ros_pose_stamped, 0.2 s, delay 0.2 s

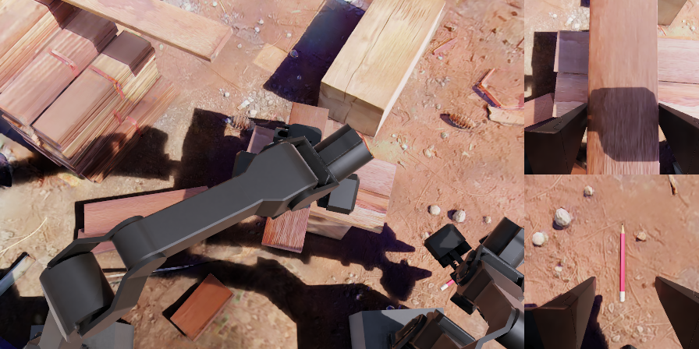R 133 -423 78, 20 -34 -92, -85 -53 1, 56. L 276 -99 223, 38 -8 -92, -25 -97 -1, 60. Camera 13 -28 975, 34 -2 -94, -4 -100 1
right_pose: {position: {x: 0.1331, y: -0.4233, z: 0.0779}, orientation: {x: 0.856, y: -0.475, z: 0.175, w: 0.102}}
right_gripper: {position: 0.0562}
left_pose: {position: {x: 0.2756, y: -0.0991, z: 0.2230}, orientation: {x: 0.973, y: -0.123, z: 0.196, w: 0.018}}
left_gripper: {position: 0.0603}

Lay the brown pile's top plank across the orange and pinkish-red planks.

right_pose: {position: {x: 0.1349, y: -0.4244, z: 0.0789}, orientation: {x: 0.857, y: -0.473, z: 0.174, w: 0.102}}
right_gripper: {position: 0.0576}
left_pose: {position: {x: 0.2722, y: -0.1663, z: 0.2214}, orientation: {x: 0.959, y: -0.201, z: 0.194, w: 0.037}}
left_gripper: {position: 0.0428}
